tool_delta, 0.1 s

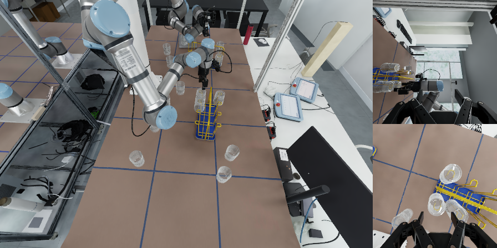R 123 778 881, 0 100 0, 24 0 -97, 80. L 164 507 1141, 25 0 -97, 0 -100 0, 88. Camera 1004, 1 82 57, 100 -1 0

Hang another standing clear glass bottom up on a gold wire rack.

R501500479500500500499 L500500500500500500500
